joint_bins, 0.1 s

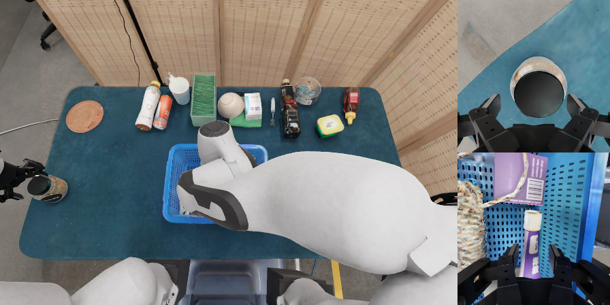R joints 16 9 25 -141 10 134 74, 282 49 84, -32 -3 -95, -94 -8 32, 41. L joints 44 11 13 -135 -2 145 -43, 272 674 103, -3 -1 -100, 83 -56 -2, 85. Camera 146 7 839, 38 3 -92, 9 -100 0

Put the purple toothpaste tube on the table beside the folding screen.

128 131 128 127 127 131 129 122 128 130 128 128 126 130 129 255
